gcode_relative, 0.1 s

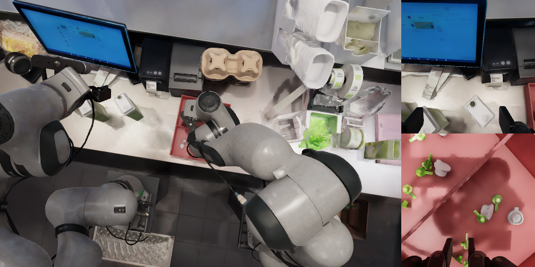R 362 15 25, 0 0 -100, 73 69 0, 23. L 348 366 395, 46 2 -89, 0 -100 -3, 89. Camera 183 15 1104, 11 2 -99, 16 -99 0

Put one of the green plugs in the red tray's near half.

T1 G91 G1 X0.2 Y0.0 Z-0.4
